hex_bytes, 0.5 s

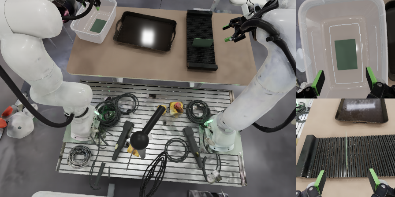R 461 763 725, -79 61 3, 5 2 100, 84. L -337 748 915, 8 96 26, 96 -1 -28, 84. Camera 904, 2 93 38, 100 -2 0

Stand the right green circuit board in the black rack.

7FC80080F7F67E57ED002800800800800800800000
